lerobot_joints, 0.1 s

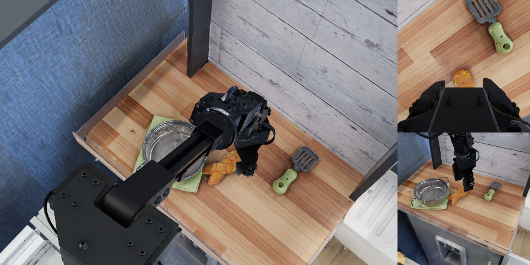R joints 6 14 20 -1 52 41, 318 35 52, 1 0 -100, -55 -83 0, 49. Camera 74 -101 769, 29 26 -92, 66 -75 0
{"j1.pos": 6.4, "j2.pos": 14.2, "j3.pos": 20.2, "j4.pos": -1.0, "j5.pos": 52.2, "j6.pos": 40.5, "grip.pos": 100}

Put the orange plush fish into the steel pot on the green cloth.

{"j1.pos": 6.5, "j2.pos": 14.2, "j3.pos": 20.5, "j4.pos": -1.0, "j5.pos": 51.9, "j6.pos": 40.2, "grip.pos": 100}
